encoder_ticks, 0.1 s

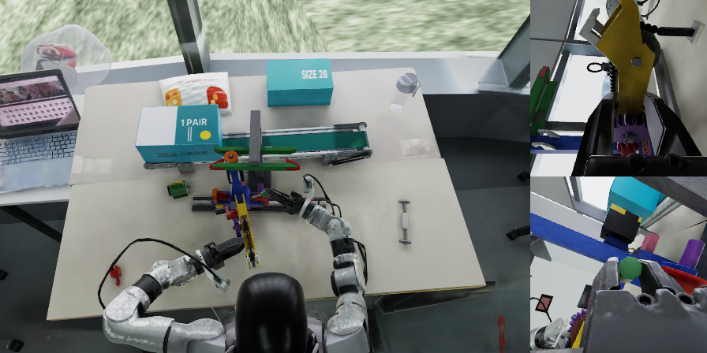R joints -53 -18 5 43 75 44 35, 392 5 115, 48 88 6, 37 -14 -92, 16. L joints -48 87 -71 -12 29 -30 38, 249 75 122, 45 -89 -3, -7 0 -100, 24. Camera -30 8 1063, 45 0 -90, -3 -100 -2
1448,1845,2101,2534,2896,2545,2442,16,1503,3037,1235,1914,2383,1711,2478,24

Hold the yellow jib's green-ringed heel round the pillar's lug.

1461,1879,2068,2578,2944,2555,2444,0,1503,3037,1235,1914,2383,1711,2478,0
